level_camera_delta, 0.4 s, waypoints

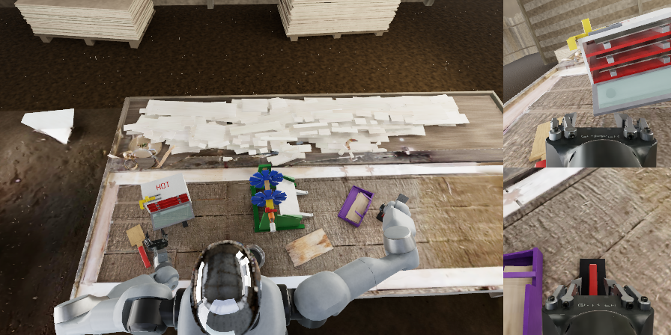R 731 1379 626, 32 87 39, 77 1 -64, 36. L -463 1368 514, -42 34 84, 90 27 34, 62. Camera 1412, 1 84 55, 100 -2 0

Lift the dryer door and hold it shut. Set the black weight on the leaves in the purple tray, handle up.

R503503500499500500464 L497442510500500500501
